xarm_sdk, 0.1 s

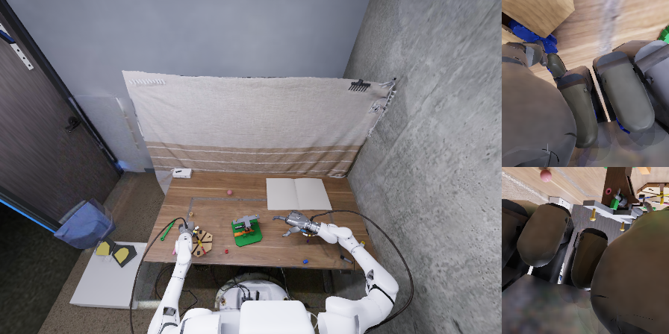R 494 -122 197, -6 72 -69, -79 -46 -41, 92, tips -25 -114 238, -28 -220 238, 4 -138 136, 28 -137 128, 36 -151 114. L 542 416 36, 1 -1 -100, 83 56 0, 6, tips -48 160 216, -47 172 217, -24 140 124, -1 144 121, 16 150 113. Camera -42 73 1317, 67 -2 -74, -2 -100 1
right.set_servo_cartesian([493.7, -121.5, 196.9, -149.2, 36.3, -40.3])
right.set_gripper_position(836)
right.move_thumb(-24.8, -114.1, 238.3)
right.move_index(-28.4, -219.8, 238.5)
right.move_middle(3.7, -138.3, 136.0)
right.move_ring(28.3, -136.9, 127.8)
right.move_little(36.3, -150.8, 114.0)
left.set_servo_cartesian([541.6, 415.5, 35.8, 179.8, 0.6, 124.4])
left.set_gripper_position(50)
left.move_thumb(-48.1, 159.7, 215.7)
left.move_index(-47.3, 171.9, 216.7)
left.move_middle(-24.2, 140.1, 124.4)
left.move_ring(-0.8, 144.2, 121.4)
left.move_little(16.0, 150.4, 113.2)

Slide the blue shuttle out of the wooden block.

right.set_servo_cartesian([493.7, -121.7, 196.8, -149.2, 36.3, -40.2])
right.set_gripper_position(848)
right.move_thumb(-24.8, -114.7, 238.4)
right.move_index(-28.3, -219.6, 238.5)
right.move_middle(3.6, -138.3, 135.9)
right.move_ring(28.3, -136.8, 127.9)
left.set_servo_cartesian([555.2, 425.4, 36.8, 179.8, 0.5, 124.4])
left.set_gripper_position(0)
